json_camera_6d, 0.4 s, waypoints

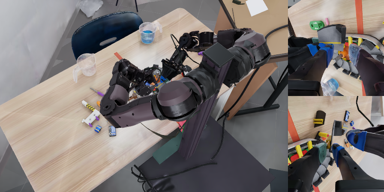R 83 -62 1166, -52 83 22, -60 -16 -78, 8. L 43 -40 1145, 61 30 74, -73 59 36, 24. Camera 1105, 0 -53 -85
{"right": {"position": [0.083, -0.062, 1.166], "rotation": [0.610, 0.539, -0.580, -0.599, -0.165, -0.784], "gripper": 0.008}, "left": {"position": [0.043, -0.040, 1.145], "rotation": [0.327, 0.750, -0.576, -0.725, 0.589, 0.356], "gripper": 0.024}}

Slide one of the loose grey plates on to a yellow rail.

{"right": {"position": [0.083, -0.062, 1.166], "rotation": [0.611, 0.539, -0.581, -0.599, -0.166, -0.783], "gripper": 0.000}, "left": {"position": [0.051, -0.034, 1.153], "rotation": [0.323, 0.745, -0.583, -0.725, 0.591, 0.353], "gripper": 0.020}}
